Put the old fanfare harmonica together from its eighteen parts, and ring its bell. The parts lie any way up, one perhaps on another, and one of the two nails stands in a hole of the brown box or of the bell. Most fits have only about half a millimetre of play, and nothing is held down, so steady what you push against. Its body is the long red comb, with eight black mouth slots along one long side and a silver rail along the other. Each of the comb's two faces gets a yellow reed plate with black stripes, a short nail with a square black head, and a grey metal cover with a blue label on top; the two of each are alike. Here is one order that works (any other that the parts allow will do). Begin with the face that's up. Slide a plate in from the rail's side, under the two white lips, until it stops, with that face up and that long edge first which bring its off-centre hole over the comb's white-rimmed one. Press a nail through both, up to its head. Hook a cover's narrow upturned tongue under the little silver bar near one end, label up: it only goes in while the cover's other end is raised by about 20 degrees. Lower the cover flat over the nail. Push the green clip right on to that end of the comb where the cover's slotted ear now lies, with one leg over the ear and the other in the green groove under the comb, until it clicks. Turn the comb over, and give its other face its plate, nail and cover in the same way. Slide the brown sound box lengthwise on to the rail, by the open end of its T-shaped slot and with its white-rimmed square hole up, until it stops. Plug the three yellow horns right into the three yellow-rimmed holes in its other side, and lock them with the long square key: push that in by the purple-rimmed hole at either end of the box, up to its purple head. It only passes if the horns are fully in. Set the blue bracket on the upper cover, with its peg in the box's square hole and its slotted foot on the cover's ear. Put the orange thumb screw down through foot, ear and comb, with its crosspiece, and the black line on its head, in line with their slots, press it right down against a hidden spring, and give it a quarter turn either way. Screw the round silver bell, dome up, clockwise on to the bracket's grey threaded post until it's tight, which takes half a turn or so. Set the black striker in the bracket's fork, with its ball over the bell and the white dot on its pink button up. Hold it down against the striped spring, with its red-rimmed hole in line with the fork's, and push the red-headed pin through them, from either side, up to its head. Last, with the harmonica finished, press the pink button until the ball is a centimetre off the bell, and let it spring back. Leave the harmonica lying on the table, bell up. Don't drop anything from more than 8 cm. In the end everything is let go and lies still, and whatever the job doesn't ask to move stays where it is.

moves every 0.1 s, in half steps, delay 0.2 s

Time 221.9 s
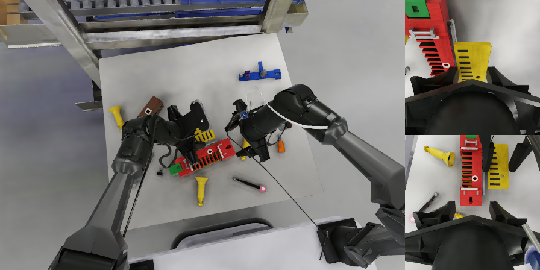C574 R523670292460591488460495592062 L499675297546587520459500591043

R500520500498498498500
R498538498497496493500
R500544498496498491500
R503552497492500490500
R504552499492502488500
R506550501494502489500
R502548500495502493500
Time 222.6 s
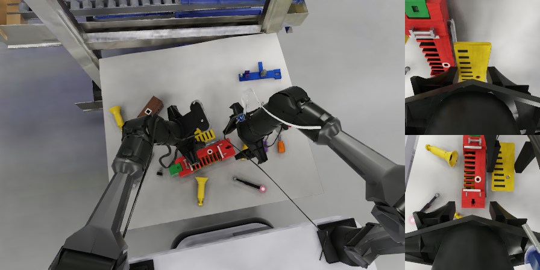C574 R522674291463592485458499591062 L499675297546587520459500591043

R500548500
R498548500
R498546500
R498538500
